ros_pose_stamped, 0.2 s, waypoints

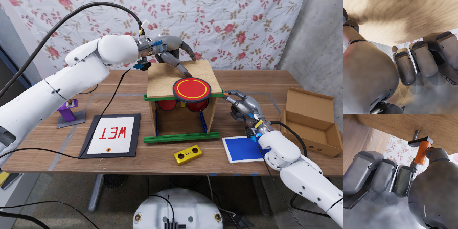R 535 -181 185, 44 90 0, -84 41 35, 20, tips -55 -149 227, -55 -179 230, -20 -142 134, -1 -145 130, 17 -145 120. L 558 -30 292, -5 -47 -88, 97 -25 8, 80, tips -87 124 216, -90 221 214, -35 150 115, -16 152 116, 7 157 113. Camera 42 28 609, 68 1 -74, 0 -100 -1
right_pose: {position: {x: 0.5346, y: -0.1808, z: 0.1847}, orientation: {x: -0.262, y: 0.657, z: 0.476, w: 0.523}}
right_gripper: {position: 0.0199}
right_thumb: {thumb_x: -0.0549, thumb_y: -0.1493, thumb_z: 0.2272}
right_index: {index_x: -0.0554, index_y: -0.1787, index_z: 0.2296}
right_middle: {middle_x: -0.0205, middle_y: -0.1415, middle_z: 0.1336}
right_ring: {ring_x: -0.0009, ring_y: -0.1451, ring_z: 0.1302}
right_little: {little_x: 0.0173, little_y: -0.1455, little_z: 0.1195}
left_pose: {position: {x: 0.5577, y: -0.0298, z: 0.2917}, orientation: {x: 0.771, y: 0.588, z: -0.167, w: 0.177}}
left_gripper: {position: 0.0800}
left_thumb: {thumb_x: -0.0866, thumb_y: 0.1235, thumb_z: 0.2159}
left_index: {index_x: -0.0896, index_y: 0.2213, index_z: 0.2139}
left_middle: {middle_x: -0.0354, middle_y: 0.1496, middle_z: 0.1150}
left_ring: {ring_x: -0.0156, ring_y: 0.1515, ring_z: 0.1157}
left_little: {little_x: 0.0074, little_y: 0.1571, little_z: 0.1131}

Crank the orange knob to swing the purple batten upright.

right_pose: {position: {x: 0.5611, y: -0.1792, z: 0.2026}, orientation: {x: -0.266, y: 0.655, z: 0.474, w: 0.524}}
right_gripper: {position: 0.0113}
right_thumb: {thumb_x: -0.0552, thumb_y: -0.1488, thumb_z: 0.2274}
left_pose: {position: {x: 0.5579, y: -0.0296, z: 0.2912}, orientation: {x: 0.771, y: 0.588, z: -0.167, w: 0.177}}
left_gripper: {position: 0.0803}
